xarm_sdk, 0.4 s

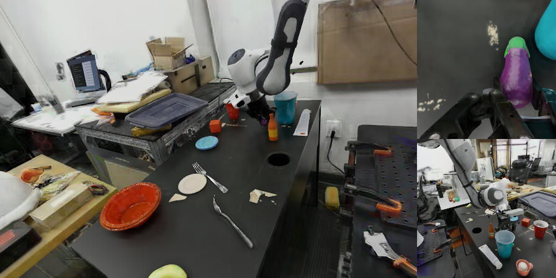R 519 -273 21, -8 -41 -91, -99 17 2, 35. Camera 231 536 452, 53 -70 -47, -84 -49 -22
arm.set_servo_cartesian([519.1, -273.1, 21.2, 179.0, -24.7, -99.1])
arm.set_gripper_position(337)

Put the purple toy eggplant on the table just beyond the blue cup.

arm.set_servo_cartesian([519.7, -274.4, 19.0, 180.1, -24.8, -99.6])
arm.set_gripper_position(1)
